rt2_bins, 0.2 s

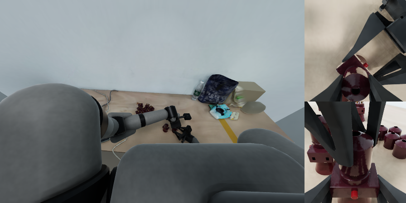R 393 -131 37, 69 70 -18, 71 -70 0, 47. L 399 -126 86, 4 -36 -93, -100 -9 -1, 28. Base. Camera 62 60 702, 69 0 -72, 0 -100 0

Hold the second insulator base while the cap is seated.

0 128 128 128 128 128 128 140 128 127 127 126 128 106 192 128 128 128
